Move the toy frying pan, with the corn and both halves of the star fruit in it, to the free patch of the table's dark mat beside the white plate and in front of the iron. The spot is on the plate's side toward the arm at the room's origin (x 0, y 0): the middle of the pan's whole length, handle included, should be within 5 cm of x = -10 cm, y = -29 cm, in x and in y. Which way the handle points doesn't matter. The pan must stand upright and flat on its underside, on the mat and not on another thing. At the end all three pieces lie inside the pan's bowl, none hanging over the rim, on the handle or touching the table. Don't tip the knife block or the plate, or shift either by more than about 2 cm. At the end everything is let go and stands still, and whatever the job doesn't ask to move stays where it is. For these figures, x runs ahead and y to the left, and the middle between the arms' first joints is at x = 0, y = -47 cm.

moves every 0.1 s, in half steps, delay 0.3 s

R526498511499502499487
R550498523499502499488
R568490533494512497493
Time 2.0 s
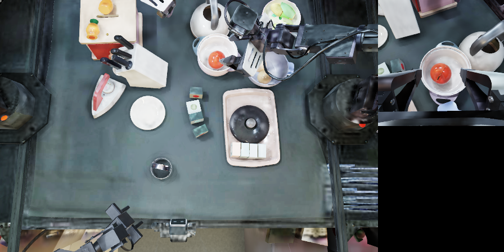C578 R526676338437573526463501407061 L483679370526595520427505568061

R574484536490520496500
R578486531489520492500
R554490522493514493500
R555490520491516492500
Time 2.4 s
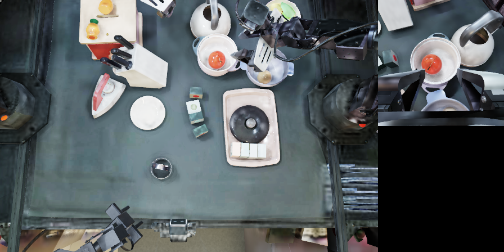C578 R536676343440576527460501408050 L483679370526595520427505568061

R563486519490518490500
R577482527490522487500
R560486522493518490500
R560486519493516490500
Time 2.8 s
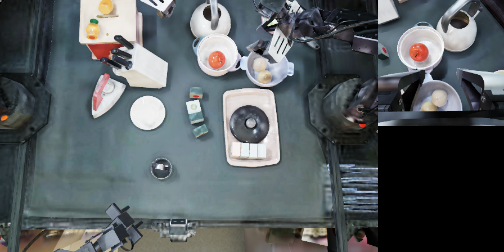C578 R548674347448581528452499413050 L483679370526595520427505568061

R565484519493518490500
R575482523491522489500
R557482519494518492500
R555494517496516493500
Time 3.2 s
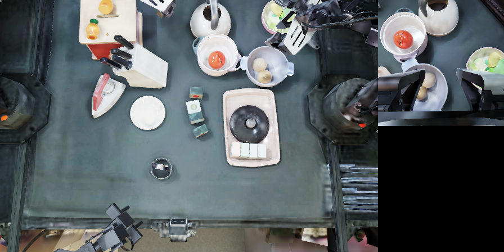C578 R560673350458586528442498419050 L483679370526595520427505568061

R563502519496514493500
R575510520494518492500
R561514512493516493500
R551524508496508496500
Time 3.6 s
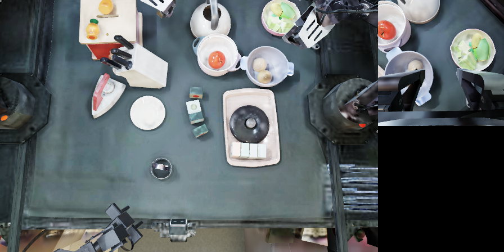C578 R572672353465589529434499424050 L483679370526595520427505568061

R545532508
R545534511497506500500
R537528511497506500500
R528524508
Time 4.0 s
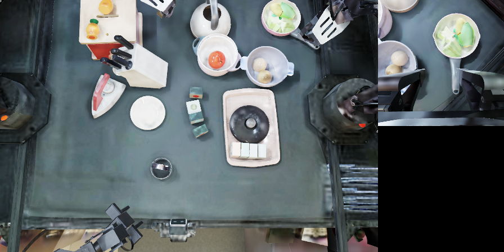C578 R582676354470591529431501428050 L483679370526595520427505568061

R518524507
R511524505
R504522504
R504520504
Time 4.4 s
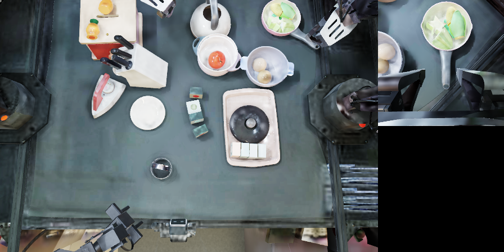C578 R588680356471591529430501429050 L483679370526595520427505568061

R504518504
R504518504
R503518503
R501512501
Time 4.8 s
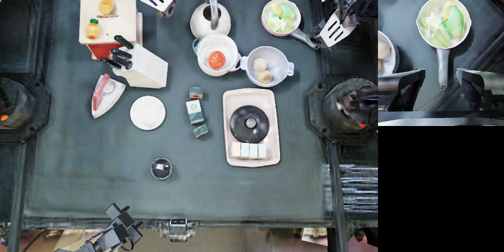C578 R589683357471591529430501429050 L483679370526595520427505568061

R501508501
R500504500
R500504500
hold
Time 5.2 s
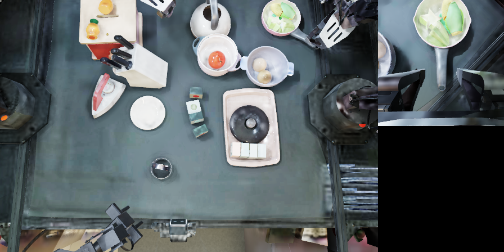C578 R589685357471591529430501429050 L483679370526595520427505568061

hold
hold
hold
hold
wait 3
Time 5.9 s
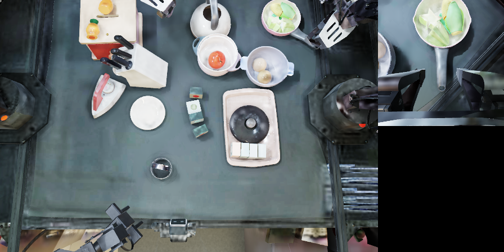C578 R589686357471591529430500429050 L483679370526595520427505568061

R496520504
R489538511
R487548513
R483548512
R485542510
R486536509
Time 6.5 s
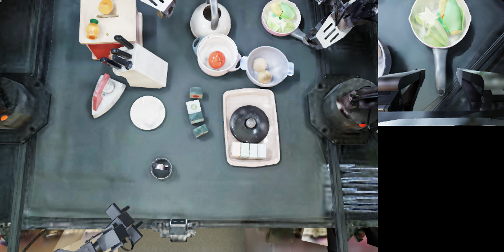C578 R589691359471591529428500430050 L483679370526595520427505568061

R487530504
R489524503
R492514500500498500460
R496506499500498500460
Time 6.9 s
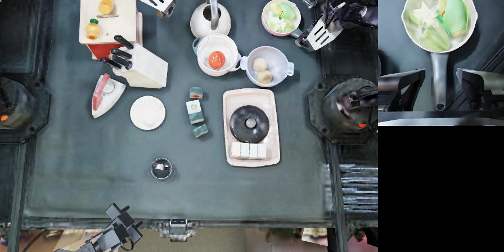C578 R586698361471591529428499430050 L483679370526595520427505568061

R496502496500498500464
R496500496500498500478
R497498497500498500478
R497500497500496500478
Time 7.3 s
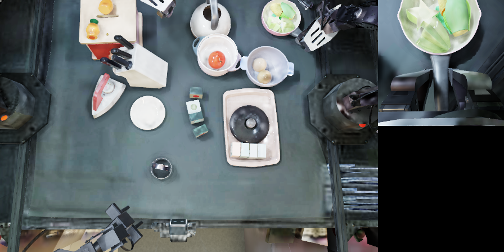C578 R586700362471591529428499431023 L483679370526595520427505568061

R496482496
R493466496
R480436495
R469414498506496500490
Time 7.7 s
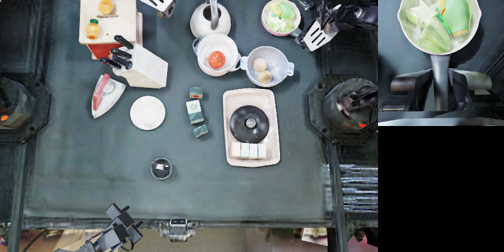C578 R586699361471592528428499430023 L483679370526595520427505568061

R463414495506494500490
R462420494506494500490
R473448499506494500490
R483468503506494500490
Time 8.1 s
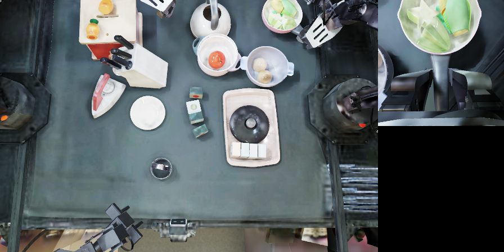C578 R583689359472592527427498431023 L483679370526595520427505568061

R493482507
R492484509
R492484509
R492486509
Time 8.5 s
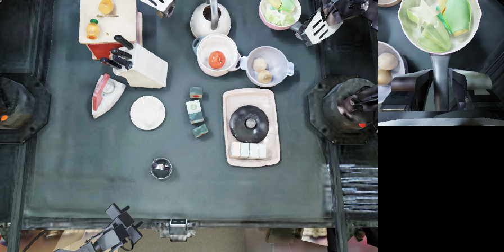C578 R581684358472592526429498430023 L483679370526595520427505568061

R492486509
R493486507
R493486507
R492486509
R492486509
R492486509
R492486509
R475460500
R457438489504496501490
R434418473503490500490
R422412463503486500490
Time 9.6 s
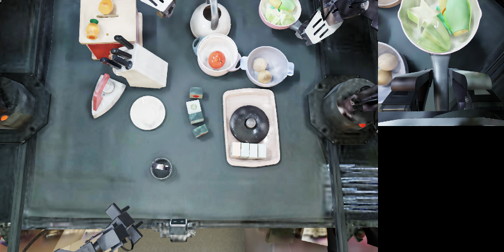C578 R579682358472592527428498431023 L483679370526595520427505568061

R407412455504480499490
R406416451504478499490
R414432453503478500490
R426450459501480499490
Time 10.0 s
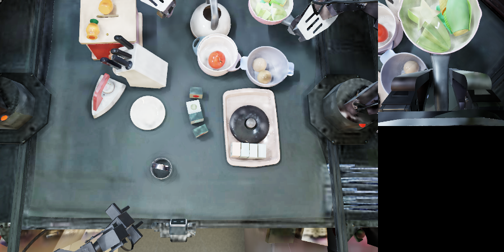C578 R566668352470592526432498427023 L483679370526595520427505568061

R432458464501482499490
R453470474503486500490
R453474474503486500490
R446474470503488500490
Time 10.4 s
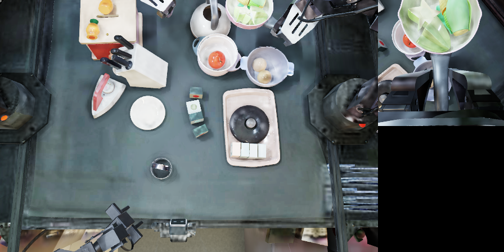C578 R552659344467592522442499419023 L483679370526595520427505568061

R433470460501484501490
R450476468501486501490
R450482468501488501490
R446484464503488500490
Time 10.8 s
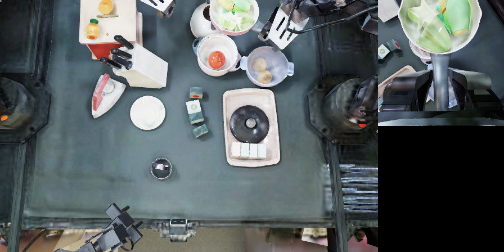C578 R542655337465592519450499414023 L483679370526595520427505568061

R434480456503484500490
R450484465501486501490
R450488465501488501490
R446490461501488501490
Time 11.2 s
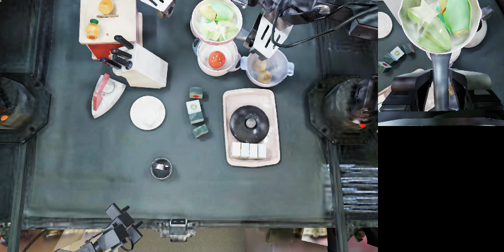C578 R533653331465592517456499410023 L483679370526595520427505568061

R436492449501484501490
R453492463503486503490
R454496464503486503490
R447498460503486503490
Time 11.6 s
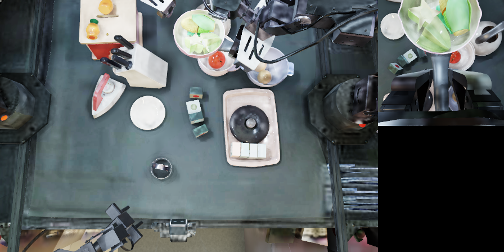C578 R524653324464592514463499407023 L483679370526595520427505568061

R437500447503484503490
R454496458501488504490
R455500460501488504490
R448502456501486504490
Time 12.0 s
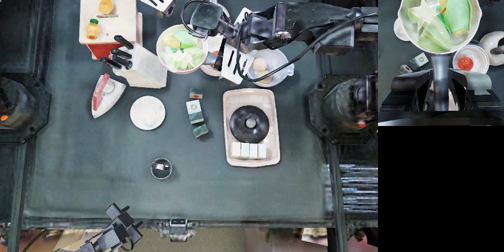C578 R516654316463592511471500404023 L483679370526595520427505568061

R441506446501484504490
R455500457501488504490
R454502461501490504490
R444504460501488504490
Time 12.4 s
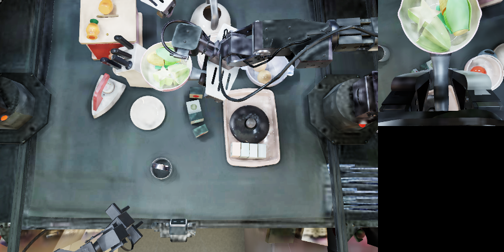C578 R507657308462592508478500402023 L483679370526595520427505568061

R436508452501486504490
R453502463501490504490
R453504465501492504490
R444510466500492506490
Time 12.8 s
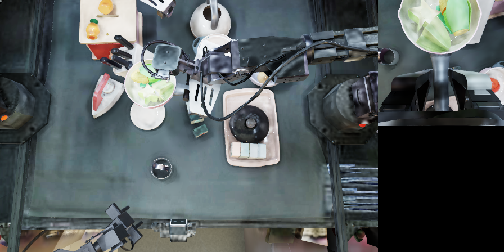C578 R499660301462592506485500401023 L483679370526595520427505568061

R436514460500490506490
R450504468500492506490
R451506467501496504490
R446512464500496506490
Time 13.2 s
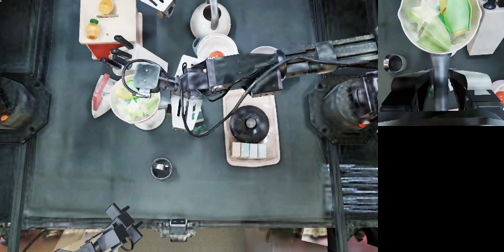C578 R490665295462593504489499401023 L483679370526595520427505568061

R440520459501496504490
R454508470500498506490
R454508472502498507490
R450514468502500507490
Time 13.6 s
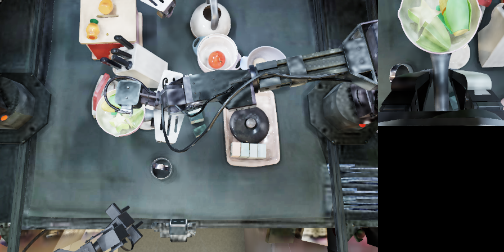C578 R481671288463593503492500400023 L483679370525595520427505568061

R441522463502500507490
R456508468500498506490
R457512470500498506490
R454516470500500506490
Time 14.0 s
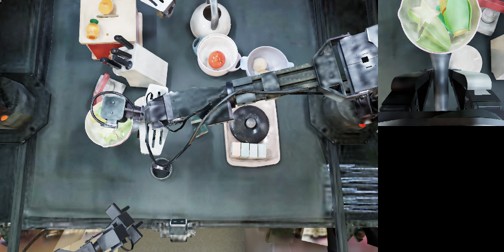C578 R472679282463593503491500400023 L483679370525595520427505568061

R447528466
R461508474500498506490
R466512475502498507490
R461518474502500507490
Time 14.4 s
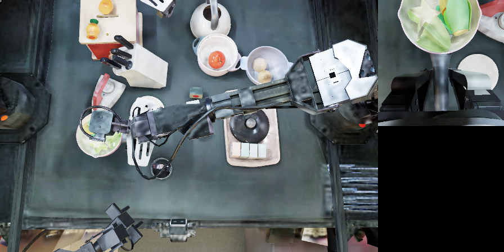C578 R466686278463593503491500400023 L483679370525595520427505568061

R464524477500500506490
R471516481499498507490
R480502489500498508490
R483494492500500508490
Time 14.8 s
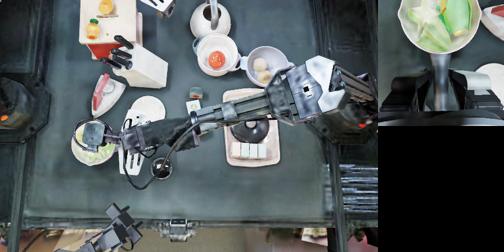C578 R461695274463593504491500400023 L483679370525595520427505568061

R487482493500500508531
R491478494500500506531
R493476496500498506525
R493474499500498506507
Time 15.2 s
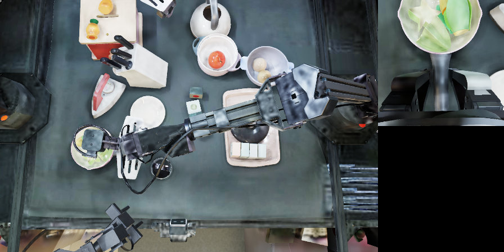C578 R459700273462593504491500400037 L483679370525595520427505568061

R493470499
R493472499
R494472500
R501434501
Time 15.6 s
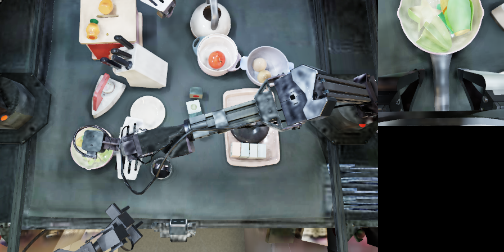C578 R459701273462592503491500400052 L483679370525595520427505568061

R510396504
R536362518500500511500
R560344530500500520500
R581354543502500532500
R594370547502500541500
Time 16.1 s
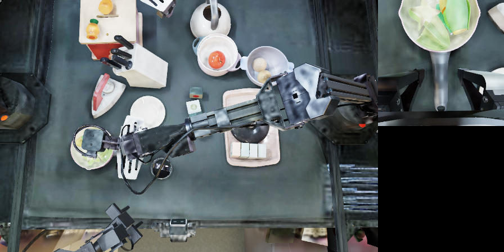C578 R462694273463593504491501400052 L483679370525595520427505568061

R601380551502498547500
R604386551504498548500
R605390549506496548500
R607394551508496547500
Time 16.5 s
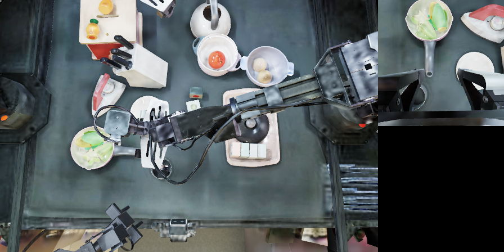C578 R477674280446584505490500400052 L483679370525595520427505568061

R570430531506496531500
R534462514504496515500
R514488503504496504500
R508490500
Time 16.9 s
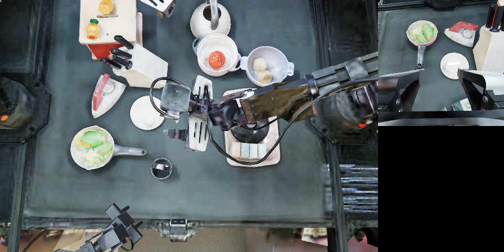C578 R493658289426567507490499400052 L483679370525595520427505568061

R507490501
R506488500
R506486500
R506488500
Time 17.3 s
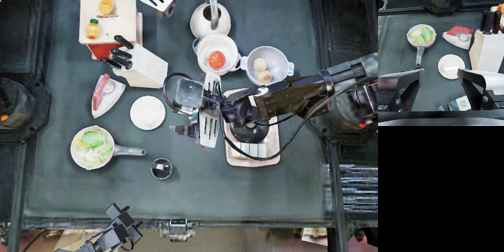C578 R494658289426567507491500400052 L483679370525595520427505568061

R506488500
R506488500
R506488500
R506488500
R506492500
R503494500
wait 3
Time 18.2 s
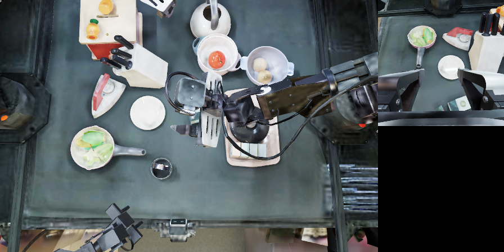C578 R494657289425566507491500400052 L483680370525595520427505568061

hold
hold
hold
hold
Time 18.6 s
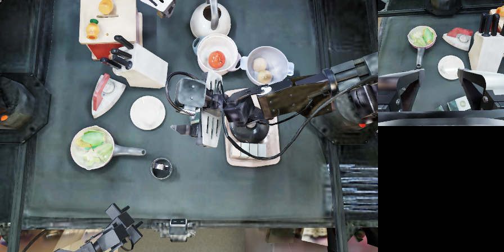C578 R494656289425566507492501400052 L483680370525595520427505568061

hold
hold
hold
hold
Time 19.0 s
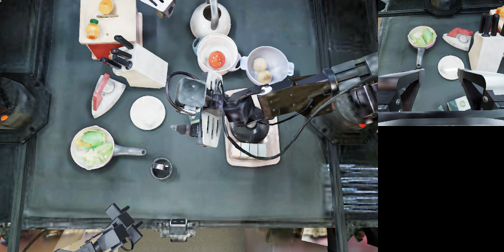C578 R494656289425566507492501400052 L483680370525595520427505568061

hold
hold
hold
hold
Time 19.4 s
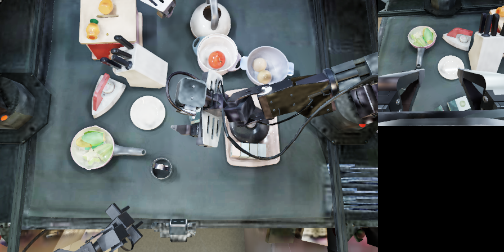C578 R495656289425566507492501400052 L483680370525595520427505568061

done
